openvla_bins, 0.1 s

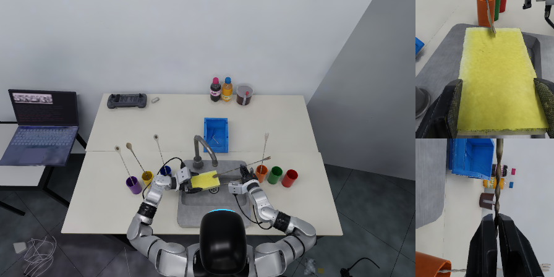R 143 120 1031, -28 -62 73, -13 -73 -67, 5. L -35 180 1019, 90 3 44, 24 81 -53, 58. Camera 1086, -1 -54 -84

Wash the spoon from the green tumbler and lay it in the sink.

124 131 128 120 132 129 0 111 131 125 128 127 125 107
